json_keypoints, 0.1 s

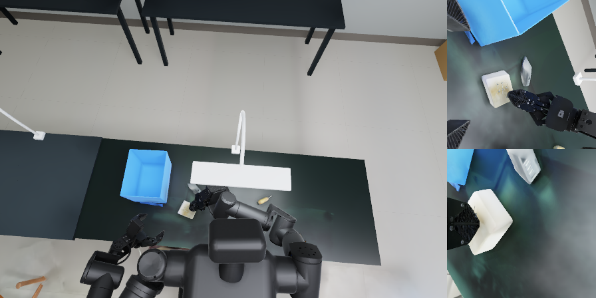R 248 191 62, -21 49 -84, -89 -44 -4, 1. L 158 333 190, 56 -41 -72, -58 -81 0, 108. Camera 51 36 1382, 38 1 -92, 7 -100 2
{"right": {"points": [273.5, 132.1, 163.6, 257.4, 195.9, 62.7, 238.9, 186.7, 61.9]}, "left": {"points": [90.6, 382.1, 276.3, 121.0, 281.0, 190.5, 195.6, 385.0, 189.9]}}

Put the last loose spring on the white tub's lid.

{"right": {"points": [272.5, 132.5, 163.8, 263.5, 199.9, 63.3, 231.0, 183.7, 61.9]}, "left": {"points": [90.6, 382.0, 276.3, 121.0, 280.9, 190.5, 195.6, 385.0, 189.9]}}
